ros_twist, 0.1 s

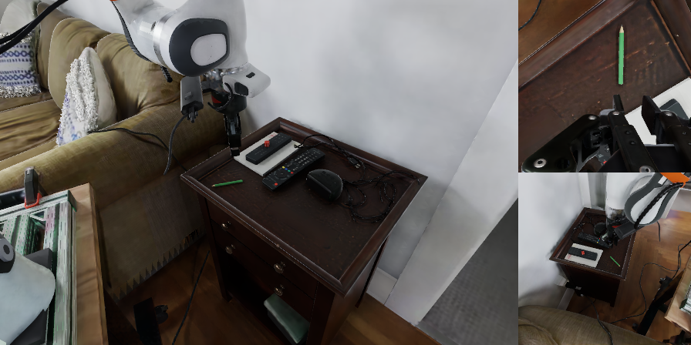R 464 191 118, 1 1 -100, 26 97 1, 26. Camera 274 -357 522, 32 69 -64, 89 -45 -3

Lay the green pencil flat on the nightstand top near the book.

twist: {linear: {x: 0.000, y: 0.000, z: 0.000}, angular: {x: 0.00, y: 0.00, z: 0.00}}
gripper: {position: 0.026}
